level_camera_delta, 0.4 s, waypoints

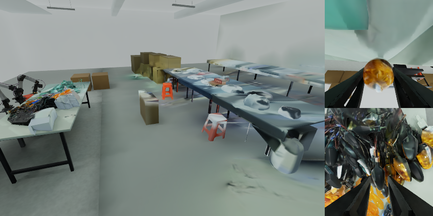R -2290 914 2380, 34 89 -31, -94 31 -13, 35. L -2588 988 3052, -37 91 -19, 44 -1 -90, 54. Camera 1052, 0 39 92, 100 0 0

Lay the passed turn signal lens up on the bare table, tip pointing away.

R517528475500490500499 L501521500500500500459
